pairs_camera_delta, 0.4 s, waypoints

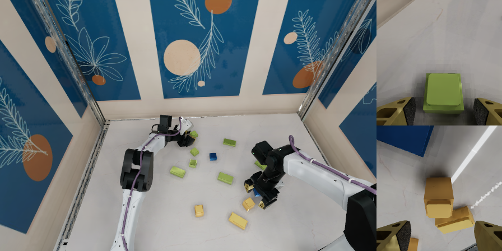R 254 275 741, -20 77 61, 49 62 -61, 56. L 14 54 1038, 77 3 64, 48 62 -61, 54. Camera 814, -3 -68 -74

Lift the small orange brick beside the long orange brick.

R: position x=-5 y=+17 z=+27 rotation rx=+2.0 ry=+0.1 rz=+0.9 grip=-1 | L: position x=+0 y=+0 z=+0 grip=+2
